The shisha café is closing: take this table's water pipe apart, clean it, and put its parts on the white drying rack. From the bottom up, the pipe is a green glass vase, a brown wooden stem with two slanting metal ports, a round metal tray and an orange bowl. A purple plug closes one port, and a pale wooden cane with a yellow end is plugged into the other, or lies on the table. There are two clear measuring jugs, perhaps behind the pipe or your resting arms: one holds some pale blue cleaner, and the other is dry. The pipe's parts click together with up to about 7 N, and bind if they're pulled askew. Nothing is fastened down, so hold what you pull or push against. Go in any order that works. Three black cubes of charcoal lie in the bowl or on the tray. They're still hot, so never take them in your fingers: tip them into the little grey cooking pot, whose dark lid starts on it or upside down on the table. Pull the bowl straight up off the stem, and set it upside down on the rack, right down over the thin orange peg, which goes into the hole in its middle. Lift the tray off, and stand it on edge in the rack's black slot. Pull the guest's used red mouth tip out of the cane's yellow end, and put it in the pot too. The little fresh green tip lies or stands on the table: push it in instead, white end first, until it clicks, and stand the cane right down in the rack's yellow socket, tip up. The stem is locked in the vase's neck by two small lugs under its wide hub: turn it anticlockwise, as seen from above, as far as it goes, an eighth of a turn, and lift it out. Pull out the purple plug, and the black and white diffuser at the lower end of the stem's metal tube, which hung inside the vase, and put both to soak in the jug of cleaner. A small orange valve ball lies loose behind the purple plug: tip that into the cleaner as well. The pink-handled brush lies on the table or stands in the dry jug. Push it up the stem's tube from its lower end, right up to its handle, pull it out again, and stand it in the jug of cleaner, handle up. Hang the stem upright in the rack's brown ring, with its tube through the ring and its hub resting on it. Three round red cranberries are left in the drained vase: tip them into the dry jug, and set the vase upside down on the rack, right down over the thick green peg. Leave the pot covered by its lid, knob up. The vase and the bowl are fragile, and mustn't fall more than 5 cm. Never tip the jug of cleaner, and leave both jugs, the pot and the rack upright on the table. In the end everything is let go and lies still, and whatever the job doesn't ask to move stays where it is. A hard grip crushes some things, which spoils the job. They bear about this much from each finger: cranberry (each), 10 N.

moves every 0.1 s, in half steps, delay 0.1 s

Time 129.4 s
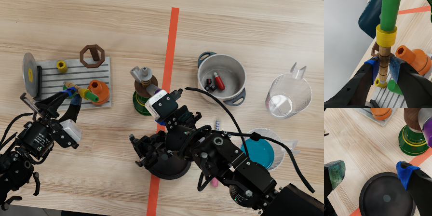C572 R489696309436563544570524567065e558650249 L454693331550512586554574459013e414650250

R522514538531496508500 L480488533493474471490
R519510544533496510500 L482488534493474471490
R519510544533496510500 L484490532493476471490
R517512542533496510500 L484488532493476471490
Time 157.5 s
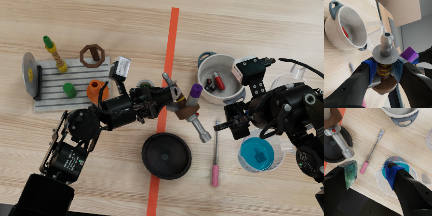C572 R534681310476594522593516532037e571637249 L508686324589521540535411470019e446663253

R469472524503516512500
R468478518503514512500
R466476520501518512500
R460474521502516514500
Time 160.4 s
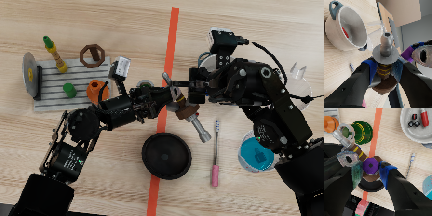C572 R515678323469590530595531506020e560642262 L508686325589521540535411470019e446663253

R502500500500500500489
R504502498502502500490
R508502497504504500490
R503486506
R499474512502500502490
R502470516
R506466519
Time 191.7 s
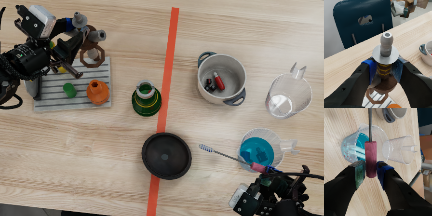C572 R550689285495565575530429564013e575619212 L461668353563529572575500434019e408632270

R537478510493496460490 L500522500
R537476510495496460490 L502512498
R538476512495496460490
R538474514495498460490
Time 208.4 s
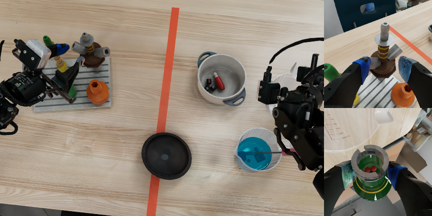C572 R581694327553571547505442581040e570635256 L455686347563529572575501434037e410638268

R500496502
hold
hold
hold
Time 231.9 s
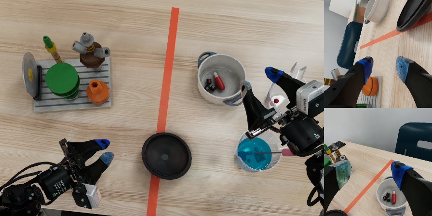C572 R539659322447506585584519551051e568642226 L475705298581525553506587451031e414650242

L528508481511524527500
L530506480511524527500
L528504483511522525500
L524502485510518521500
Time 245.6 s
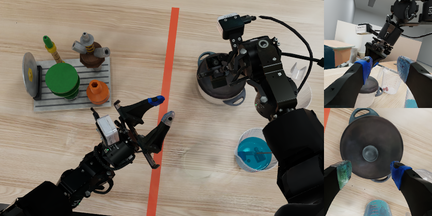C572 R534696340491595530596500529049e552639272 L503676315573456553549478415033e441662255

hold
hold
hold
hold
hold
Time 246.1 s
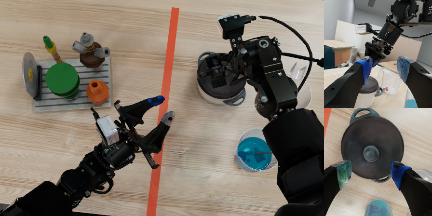C572 R534696340491595530596500528049e552639272 L503676315573456553549478415033e441662255

hold
hold
hold
hold
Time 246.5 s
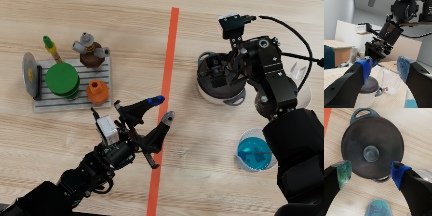C572 R534696340491595530596500528049e552639272 L503676315573456553549478415033e441662255

hold
hold
hold
hold
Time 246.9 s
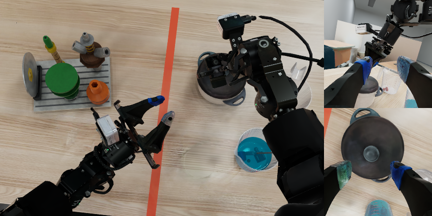C572 R534696340491595530596500528049e552639272 L503676315573456553549478415033e441662255

done
